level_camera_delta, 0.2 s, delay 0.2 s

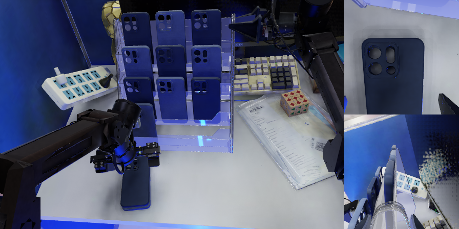R 95 464 694, -99 -5 15, 13 30 94, 41. L -191 703 461, 0 97 26, 100 -1 4, 87. Camera 766, -9 74 66, 99 12 0

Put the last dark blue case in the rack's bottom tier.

R500500500500500500485 L498510492479497500501
